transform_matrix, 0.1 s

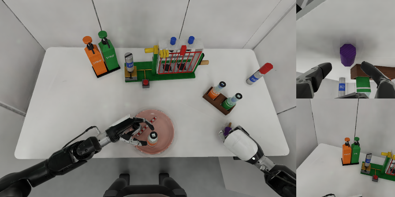R 267 -374 42, 57 -34 -74, 51 86 -1, 47, tips 4 115 185, 6 185 179, 0 118 110, -25 125 117, -49 124 113. L 261 -16 116, -45 -90 0, 90 -45 -1, 47, tips 5 116 191, 5 181 186, 10 119 114, 34 124 118, 58 125 113. Camera 151 2 717, 40 -3 -92, -2 -100 3
right matrix: -0.642 0.508 0.574 0.267 0.375 0.861 -0.343 -0.374 -0.668 -0.005 -0.744 0.042; gripper: 0.047; thumb: 0.004 0.115 0.185; index: 0.006 0.185 0.179; middle: 0.000 0.118 0.110; ring: -0.025 0.125 0.117; little: -0.049 0.124 0.113
left matrix: -0.009 0.895 -0.445 0.261 -0.001 -0.445 -0.895 -0.016 -1.000 -0.008 0.004 0.116; gripper: 0.047; thumb: 0.005 0.116 0.191; index: 0.005 0.181 0.186; middle: 0.010 0.119 0.114; ring: 0.034 0.124 0.118; little: 0.058 0.125 0.113

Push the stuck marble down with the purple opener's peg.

right matrix: -0.643 0.509 0.573 0.267 0.376 0.861 -0.343 -0.374 -0.668 -0.005 -0.745 0.042; gripper: 0.054
left matrix: -0.007 0.899 -0.437 0.268 0.011 -0.437 -0.899 -0.006 -1.000 -0.012 -0.007 0.115; gripper: 0.054; thumb: 0.005 0.117 0.191
